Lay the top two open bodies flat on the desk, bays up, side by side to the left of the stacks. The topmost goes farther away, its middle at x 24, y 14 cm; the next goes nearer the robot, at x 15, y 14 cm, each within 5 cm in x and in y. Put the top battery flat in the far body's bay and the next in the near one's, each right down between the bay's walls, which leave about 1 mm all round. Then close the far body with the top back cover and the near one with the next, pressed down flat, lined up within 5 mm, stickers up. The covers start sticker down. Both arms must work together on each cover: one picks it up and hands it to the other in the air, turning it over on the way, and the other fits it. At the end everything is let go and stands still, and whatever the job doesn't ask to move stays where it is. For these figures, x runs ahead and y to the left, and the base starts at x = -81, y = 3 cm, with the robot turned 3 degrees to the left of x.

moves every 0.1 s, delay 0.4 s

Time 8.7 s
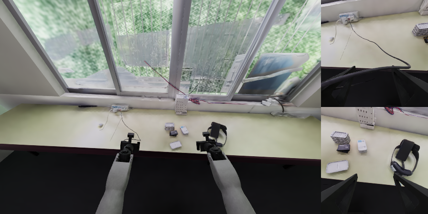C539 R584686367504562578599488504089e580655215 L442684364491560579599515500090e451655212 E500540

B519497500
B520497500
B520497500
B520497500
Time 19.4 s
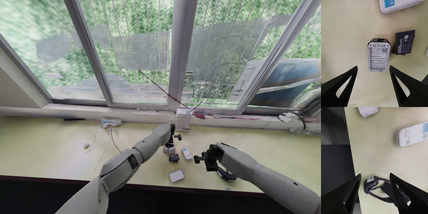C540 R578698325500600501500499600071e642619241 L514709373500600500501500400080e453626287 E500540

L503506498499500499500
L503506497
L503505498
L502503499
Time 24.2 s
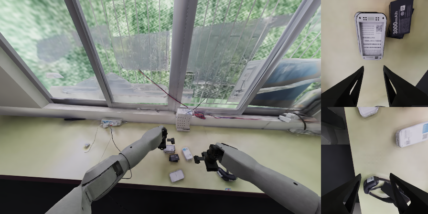C540 R578698325500600501500499600071e642619241 L500709367501600501498501400048e437629282 E500540

L522494502
L513494502
L508498502
L506501501
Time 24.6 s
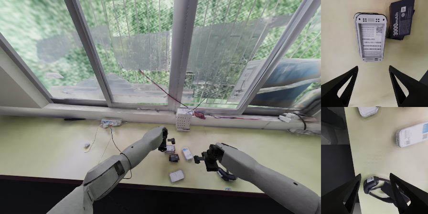C540 R578698325500600501500499600071e642619241 L503710367501600499499499400079e440629282 E500540

L507502501
L511500500
L511500500
L509501502e513502498
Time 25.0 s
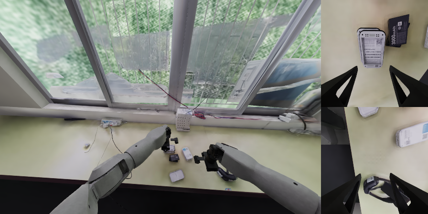C540 R578698325500600501500499600071e642619241 L507710367501600499499499400079e444629283 E500540

L506500502e510502498
L506499499
L503499497
L503499498
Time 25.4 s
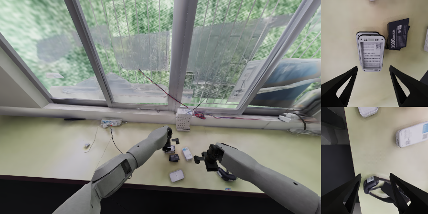C540 R578698325500600501500499600071e642619241 L509711368500600500499500400079e446629284 E500540

L501499498
L502499499
L502499499
L502498499
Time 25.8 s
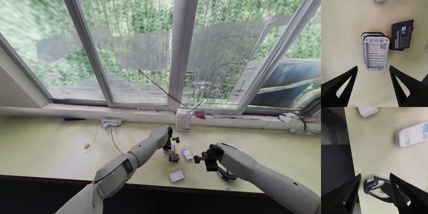C540 R578698325500600501500499600071e642619241 L510710369501600500500500400079e448629284 E500540

L501498499
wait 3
L499498500
L499498501
hold
hold
L503503499
L505506498
L506508497
L507507497
L505505498
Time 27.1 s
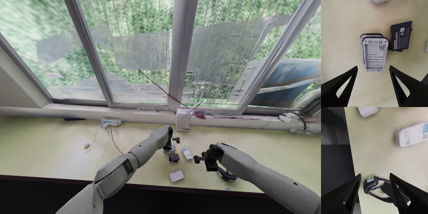C540 R578698325500600501500499600071e642619241 L510710369501600500499500400079e449630283 E500540

L504505499
L504506500
L504506500
L504503499
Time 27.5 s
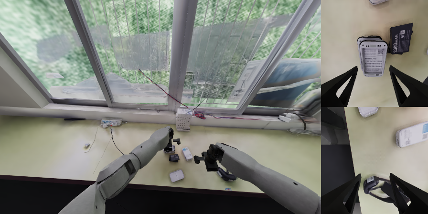C540 R578698325500600501500499600071e642619241 L512713368501600499499500400079e451630283 E500540

L503501500
L501499501
hold
hold
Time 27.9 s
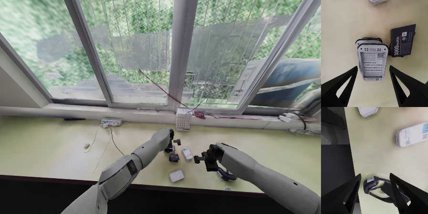C540 R578698325500600501500499600071e642619241 L513715367501600499499499400079e452630283 E500540

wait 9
L500498500500500501470
L500499500500500501470
L500498500500500500483
L500499499500500500491
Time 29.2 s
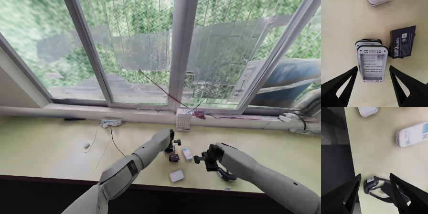C540 R578698325500600501500499600071e642619241 L514716367501600500499500400079e453631283 E500540

L499498500500500500491
L499498500500500500491
L491484500
L483471499
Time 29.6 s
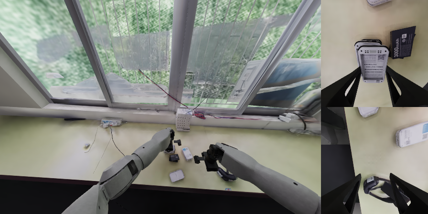C540 R578698325500600501500499600071e642619241 L514716367501600500499500400059e452631283 E500540

L468477499
L456491501501501501490
L453499499
L469500498
L473500495
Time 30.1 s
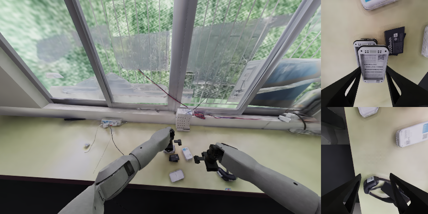C540 R578698325500600501500499600071e642619241 L511709366502600500497500400059e446630282 E500540

L472499494
L465498495500502500490
L468500498
L475513498
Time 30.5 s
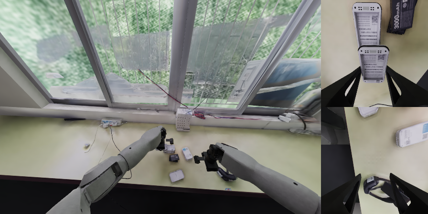C540 R578698325500600501500499600071e642619241 L496709366500600501498501400059e434629280 E500540

L484521498
L491520496
L496519495
L502517499
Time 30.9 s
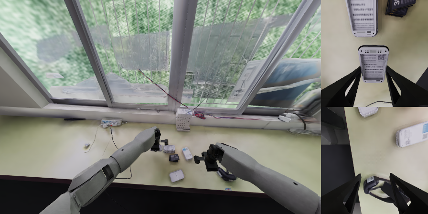C540 R578698325500600501500499600071e642619241 L484710366499600501496501400059e428630277 E500540

L506515500
L507512499
L505509499
L502506498
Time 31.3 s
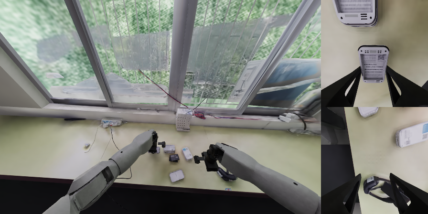C540 R578698325500600501500499600071e642619241 L481719365499600500496500400059e429631276 E500540

L502505499
L502505500
L503506500
L504506499
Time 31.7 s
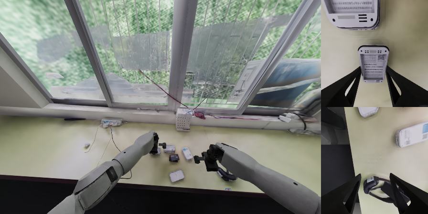C540 R578698325500600501500499600071e642619241 L483723365499600500496500400059e432632276 E500540

L503505499
L502502499
L502500499
hold
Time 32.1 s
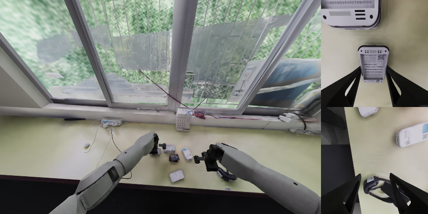C540 R578698325500600501500499600071e642619241 L483725365499600500496500400059e434632276 E500540

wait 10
L500498500500500500514
L500498500500500500514
L500498500500500500511
L500498501
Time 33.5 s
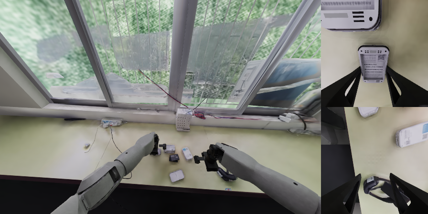C540 R578698325500600501500499600071e642619241 L483726365500600500496500400059e435633276 E500540

L500497501
L500497501
L500497501
L501476502
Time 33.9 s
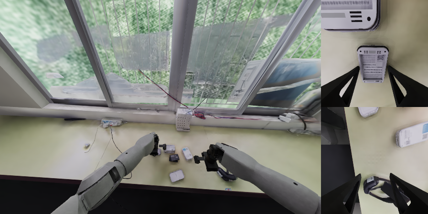C540 R578698325500600501500499600071e642619241 L483726365500600500496500400072e434633276 E500540

L502455502
L512457506500499500508
L519469513501498500508
L520481511501498500505
L531490508
L535498508500499500500
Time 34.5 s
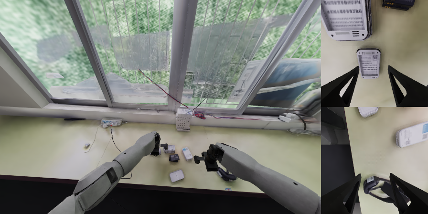C540 R578698325500600501500499600071e642619241 L487717363500600498496498400075e433632277 E500540

L536500508
L529498505
L522497506500499500500
L516496508
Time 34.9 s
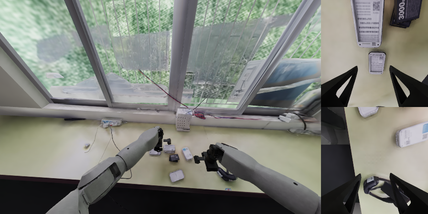C540 R578698325500600501500499600071e642619241 L495712368500600499499499400079e438630280 E500540

L514497508
L515496507
L514496505
L511497504
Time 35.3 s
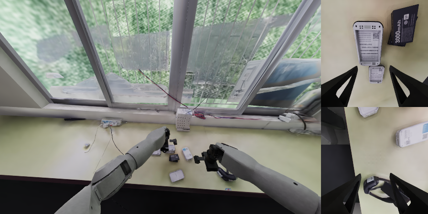C540 R578698325500600501500499600071e642619241 L506714368500600498499498400079e447630283 E500540

L507497504
L506498504
L507497504
L508497504
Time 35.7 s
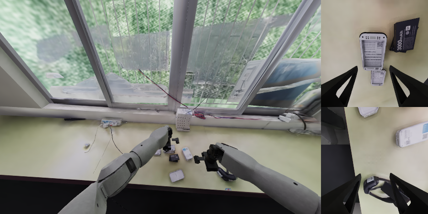C540 R578698325500600501500499600071e642619241 L511714370501600498500498400079e452629285 E500540

L506496503
L502497503
L499497502
L498498502
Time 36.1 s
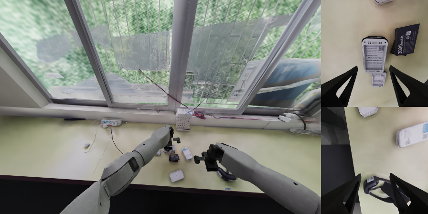C540 R578698325500600501500499600071e642619241 L513714371500600498500498400079e455628285 E500540

L499497502
L499497502
L499497501
L499498501
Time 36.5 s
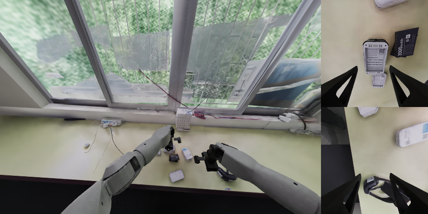C540 R578698325500600501500499600071e642619241 L514714371500600499500499400079e456628286 E500540

hold
hold
L500498500
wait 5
L502503499
L504506498
L505508497500501500500
L507506497
L506504497
L504505496
L504506496
L504506496
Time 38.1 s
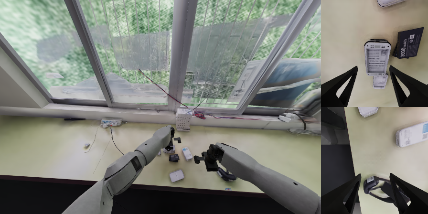C540 R578698325500600501500499600071e642619241 L515715372500600500500500400079e458628286 E500540

L503503496
L503502496
L501501497
L502500498
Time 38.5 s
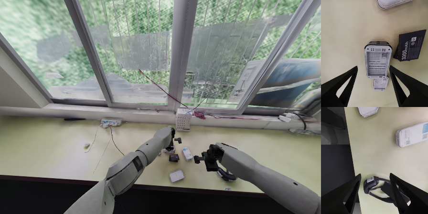C540 R578698325500600501500499600071e642619241 L515717372500600500500500400079e459628286 E500540

L502500498
L501500498
L501500498
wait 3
L500498500
hold
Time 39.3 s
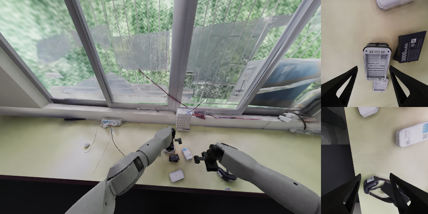C540 R578698325500600501500499600071e642619241 L516718372500600500500500400079e460628285 E500540

hold
L500501500
L500503500
hold
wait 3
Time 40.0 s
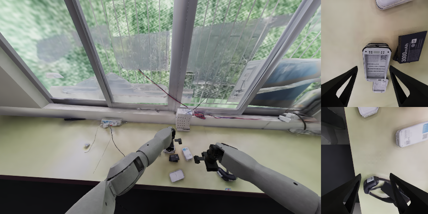C540 R578698325500600501500499600071e642619241 L516719372500600500499500400079e460628285 E500540

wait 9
L500499500500500500470
L500499500500500500470
L499498500500500500483
L500498500500500500491
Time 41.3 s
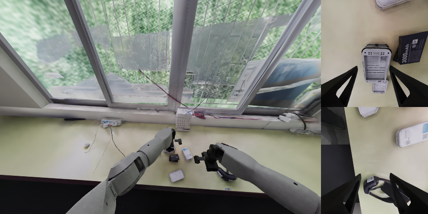C540 R578698325500600501500499600071e642619241 L516719371500600500499500400079e461628285 E500540

L499498500500500500491
L499498500500500500491
L493486495
L488473489
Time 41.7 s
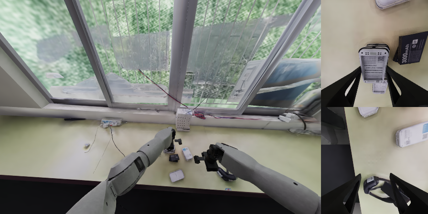C540 R578698325500600501500499600071e642619241 L516719371500600500499500400059e460629285 E500540

L475480483
L464494480501500501490
L462503474
L464503472499501501490
L467501473
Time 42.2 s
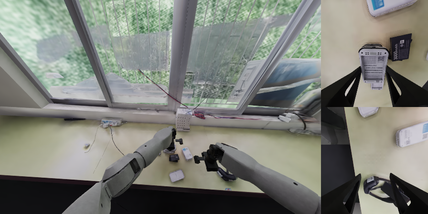C540 R578698325500600501501499600071e642619241 L515711368502600501498501400059e451630283 E500540

L468499474
L478499483e479505481
L478500482500501500490e480505480
L478499478
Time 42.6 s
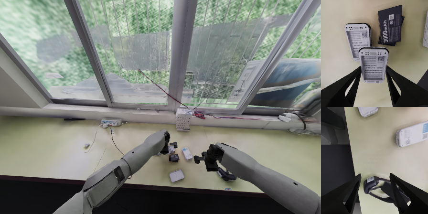C540 R578698325500600501500499600071e642619241 L502712358501600500497500400059e436633276 E500540

L473499471
L475503481
L477509485
L482511485
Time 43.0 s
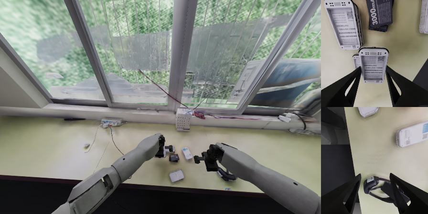C540 R578698325500600501500499600071e642619241 L495711351502600501496501400059e426635268 E500540

L485509486
L489512494e500505488
L496515498e509507492
L502515498
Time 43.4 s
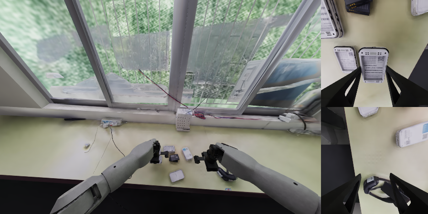C540 R578698325500600501500499600071e642619241 L486716343501600500496500400059e419636262 E500540

L506511497
L504508500
L502504501
L502504500
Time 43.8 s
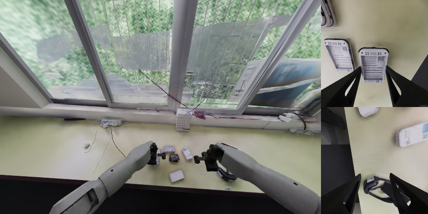C540 R578698325500600501500499600071e642619241 L482721342500600501497501400059e418638258 E500540

L502504501
L502506501
L502506500
L502504500
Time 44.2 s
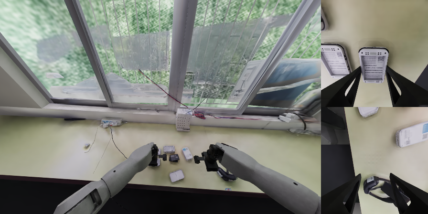C540 R578698325500600501500499600071e642619241 L483723342500600501496501400059e421639258 E500540

L502501499
hold
hold
hold
